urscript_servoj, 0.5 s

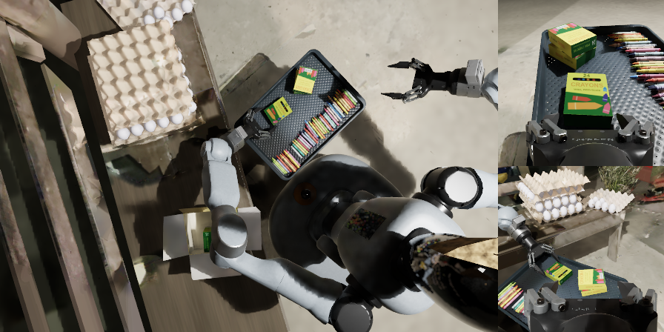R joints -157 55 128 131 72 -31 -45, 279 -391 245, 74 35 -57, 41 -91 -2, 85. L joints 160 79 -77 -57 -79 -22 47, 502 -140 -51, -19 -82 -55, -96 26 -5, 86. Camera 404 111 1242, 3 -4 -100, -78 -63 0
servoj([-2.7385, 0.9547, 2.2331, 2.2912, 1.2570, -0.5357, -0.7856]) # right
rq_move(43) # right
servoj([2.7949, 1.3716, -1.3488, -0.9961, -1.3747, -0.3912, 0.8190]) # left
rq_move(40) # left

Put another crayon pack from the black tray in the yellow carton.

rq_move(41) # right
rq_move(131) # left
